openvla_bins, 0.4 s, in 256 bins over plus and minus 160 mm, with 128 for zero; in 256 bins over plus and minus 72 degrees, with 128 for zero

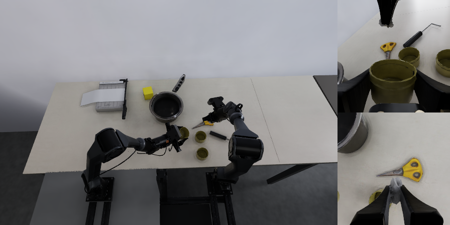R 232 33 1040, -30 20 93, 93 -17 33, 16. L 78 114 1019, 76 -19 62, 38 90 -19, 60. Camera 1031, 0 -53 -85

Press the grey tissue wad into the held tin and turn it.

167 130 148 120 133 111 0 142 153 134 111 130 123 52
